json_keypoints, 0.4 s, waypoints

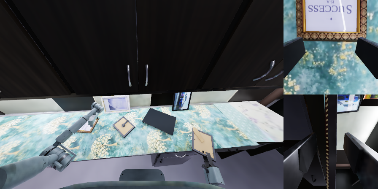R 315 -562 7, 97 -26 0, 0 0 100, 46. L 595 520 74, 3 37 -93, 100 -8 0, 88. Base. Camera 119 0 858, 77 0 -64, 0 -100 0
{"right": {"points": [199.0, -530.7, 6.9, 315.0, -561.7, -26.0, 315.0, -561.4, 40.3]}, "left": {"points": [590.6, 476.0, 185.0, 648.4, 516.0, 73.8, 540.8, 524.9, 73.5]}, "base": [0.0, 0.0, 0.000]}

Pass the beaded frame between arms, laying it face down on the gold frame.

{"right": {"points": [203.1, -530.4, 7.8, 318.9, -561.6, -2.8, 319.1, -561.5, 17.2]}, "left": {"points": [591.4, 477.6, 186.6, 649.2, 515.9, 74.8, 541.7, 524.7, 74.2]}}
